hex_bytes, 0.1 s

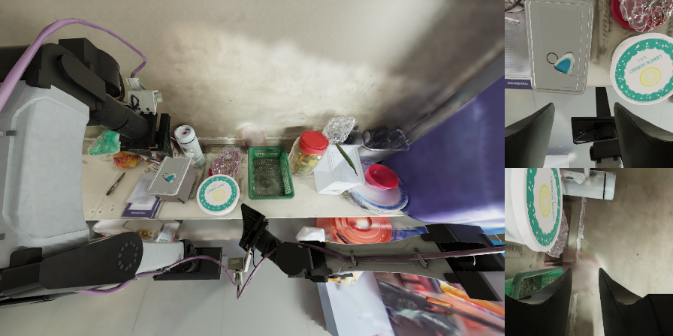R -24 451 132, -80 10 59, -9 -99 6, 27. L -270 322 264, -1 91 42, 100 1 -1, 60. Camera 626, 1 84 55, 100 -1 0

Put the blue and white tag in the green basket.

800800800800800800B287C77C587C7C379C8BC4FB
